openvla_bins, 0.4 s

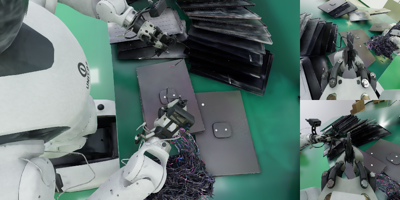R 94 5 622, 44 -80 41, 82 55 19, 7. L 61 -210 729, 83 55 10, -42 73 -54, 7. Camera 867, 0 -34 -94

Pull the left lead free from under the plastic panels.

128 128 128 127 129 128 0 129 129 128 129 126 129 0
